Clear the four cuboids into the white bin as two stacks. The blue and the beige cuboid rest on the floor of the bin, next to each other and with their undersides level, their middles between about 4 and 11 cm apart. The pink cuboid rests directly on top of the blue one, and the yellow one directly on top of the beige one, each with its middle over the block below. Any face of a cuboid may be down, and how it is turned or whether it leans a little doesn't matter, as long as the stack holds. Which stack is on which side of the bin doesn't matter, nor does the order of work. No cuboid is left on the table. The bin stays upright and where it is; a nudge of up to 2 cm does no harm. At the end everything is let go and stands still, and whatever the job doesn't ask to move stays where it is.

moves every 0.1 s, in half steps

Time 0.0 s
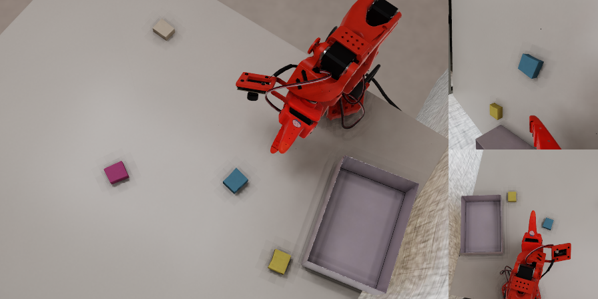C572 R517672306457574448530566569115

R488504496502502502500
R477510495505502505500
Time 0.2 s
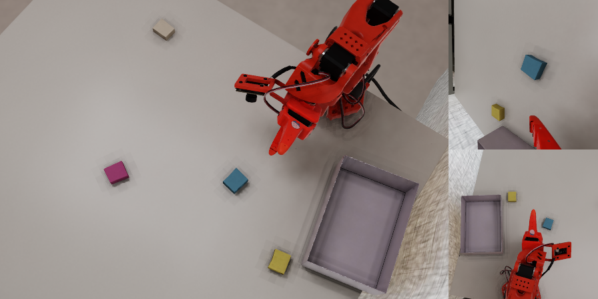C572 R516672305456573448529567569115

R476512497523488505487
R476512499540474506487
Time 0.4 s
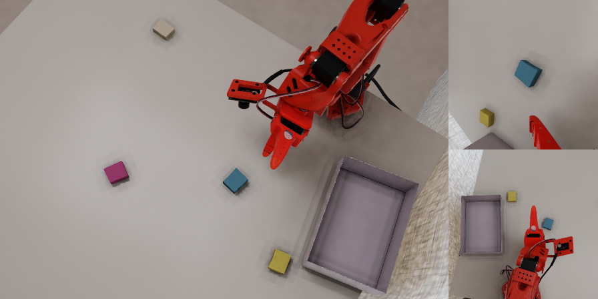C572 R514674305458579455523557579108

R475504494549456507461
R476506497558442502468
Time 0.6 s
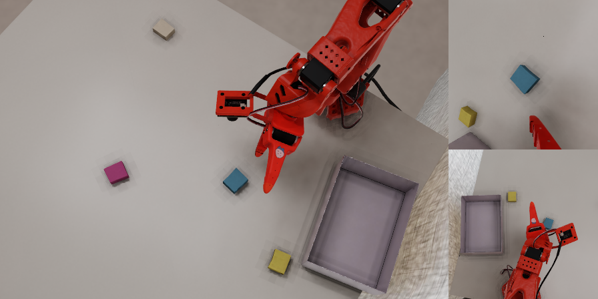C572 R512675304464586464504540591086

R477504495555438496460
R478504497552434489471
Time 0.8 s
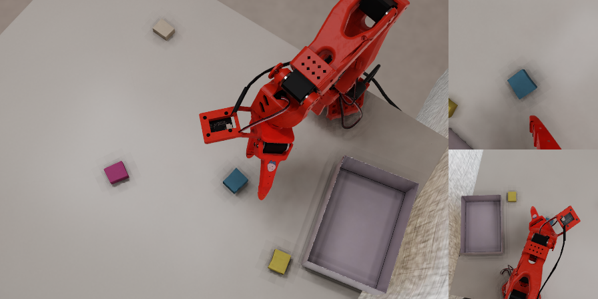C572 R510675303474593475481521596061

R476506497549430485475
R478508497541430480487
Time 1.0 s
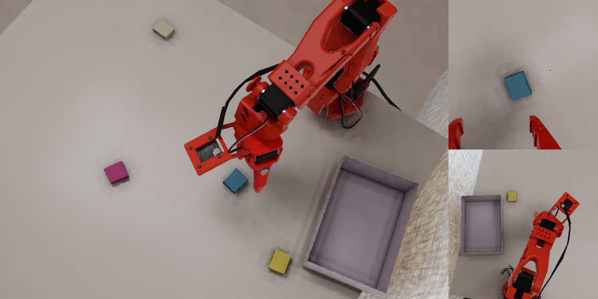C572 R508676303485598487456505589046

R478512499531440478494
R478514501523448479500
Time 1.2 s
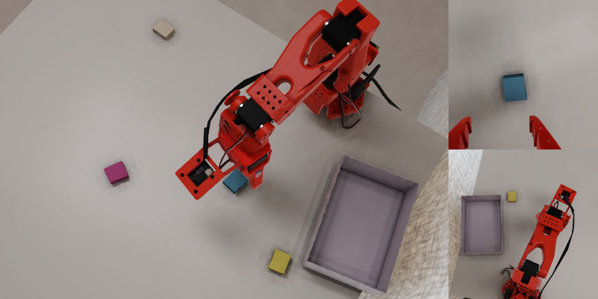C572 R506678303495600496437500578043

R488518500514470486500
R494520497505488495500
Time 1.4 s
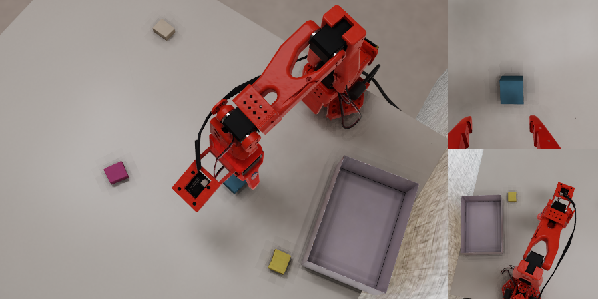C572 R505679303499600500431500572043

R496514499
R496504499
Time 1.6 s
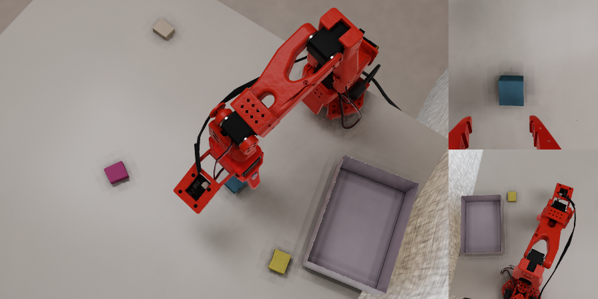C572 R505680303500600501430500571043

R496500499
R496502499
hold
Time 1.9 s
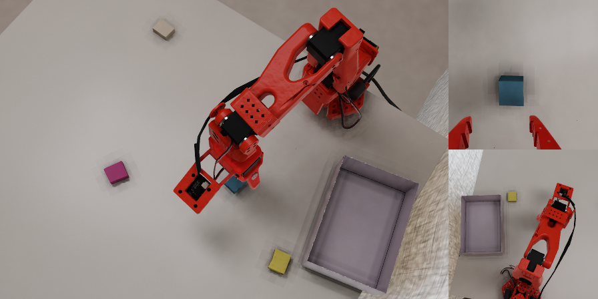C572 R505680303500600501430500571043

hold
hold
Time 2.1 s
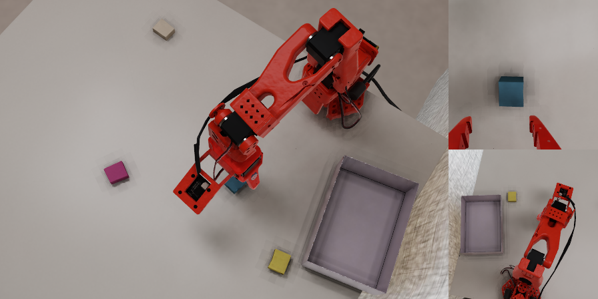C572 R505680303500600501429500571043

hold
hold
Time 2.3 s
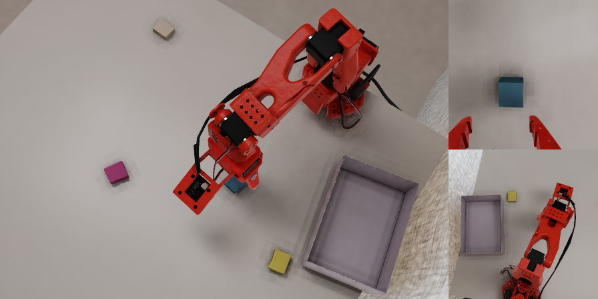C572 R505681303500600501429500571043

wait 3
R498516500
R494534499500498502500
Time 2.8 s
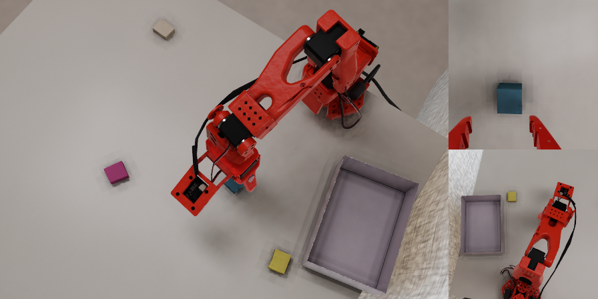C572 R504683302498600499429499570043

R499538504
R503536505
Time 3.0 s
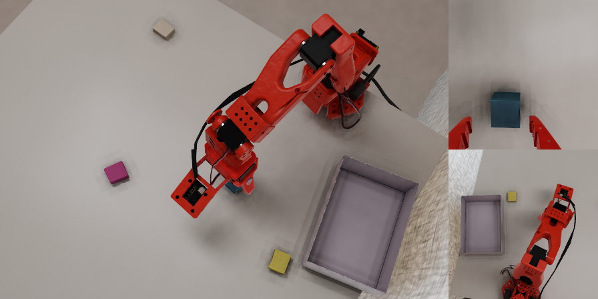C572 R503686302498600499429499570043

R504526503
R503518505
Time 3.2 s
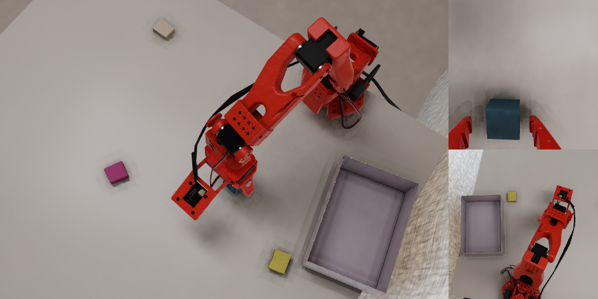C572 R503689302498600499429500570043

R504510503502498498471
R506506503502498498471
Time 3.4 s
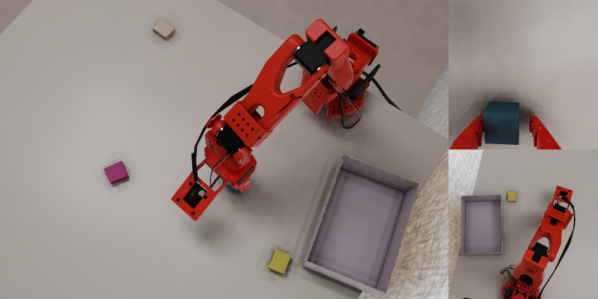C572 R503689302499600499428500570029

R504502503500500498480
R506502503502500498489
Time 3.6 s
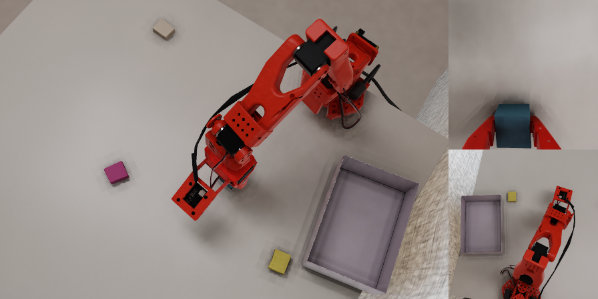C572 R503690302499600499428500570024

R504502503502500498489
R504502501502500498489
R504502503
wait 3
R506482499
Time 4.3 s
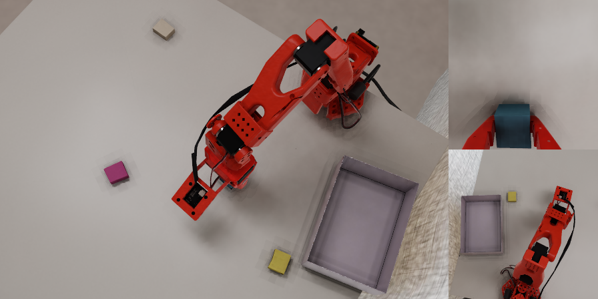C572 R504689303500600500428500570024

R509460495
R535444471497496506490
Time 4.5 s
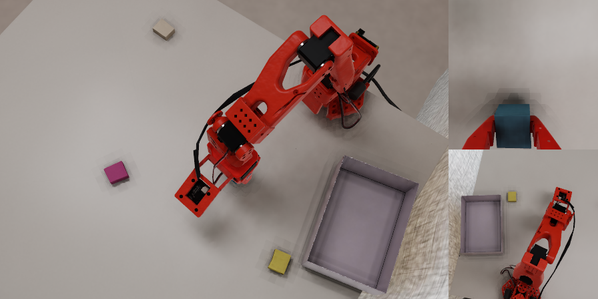C572 R506685302501600502428500570024

R560438446497494510490
R584446435497490508490
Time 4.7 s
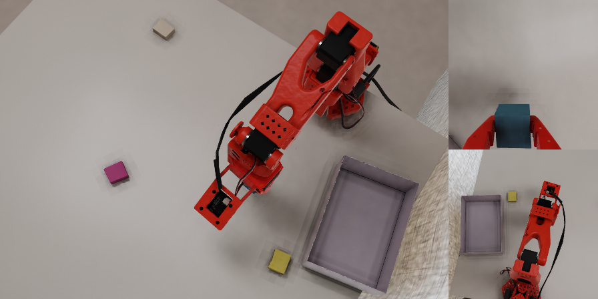C572 R514680297499600502427498568024

R593452429493490509490
R598454425491488509490
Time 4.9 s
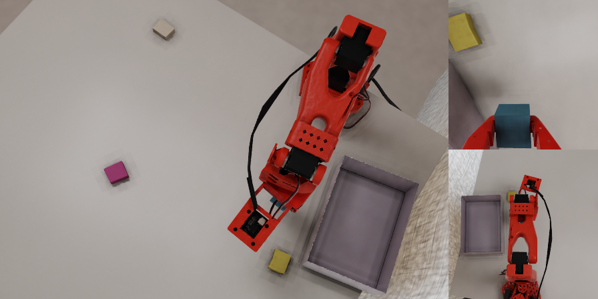C572 R524675289496600500425497566024

R598454425489488506490
R589470430490490503490
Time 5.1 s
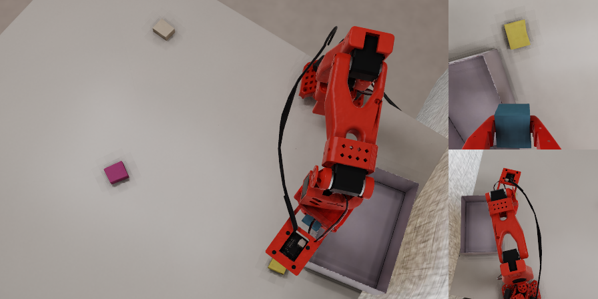C572 R534671282494600496423498563024

R580486439492492501490
R563512455494492501490
